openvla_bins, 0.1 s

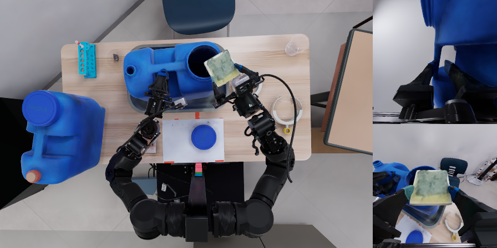R 115 -159 760, -47 -82 34, 87 -50 0, 72. L -71 -175 821, 24 -97 -1, 6 0 100, 16. Camera 1214, -4 3 -100

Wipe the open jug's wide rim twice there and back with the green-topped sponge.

126 128 127 128 130 129 84 128 128 128 128 128 128 0
